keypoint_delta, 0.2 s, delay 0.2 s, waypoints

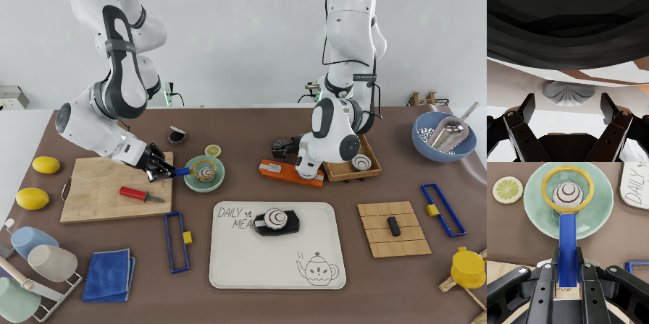R -217 800 536, 56 82 13, 23 -1 -97, 20. L 149 876 703, -39 71 59, -84 0 -55, 86. Camera 891, 1 81 58, 100 -1 0

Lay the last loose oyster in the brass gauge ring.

R500500500504500482495500520 L499499500504500503497499498
